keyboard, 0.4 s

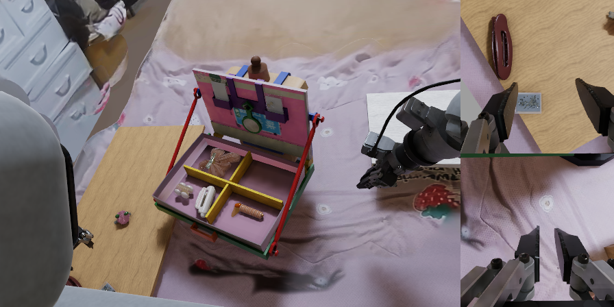R 146 674 460, -44 86 26, 52 0 86, 17. L -513 692 361, -23 96 18, 60 -1 80, 54. Camera 860, -16 74 66, 98 22 0

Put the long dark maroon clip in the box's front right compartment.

L> a33 f22 s10 i1 e1 j1
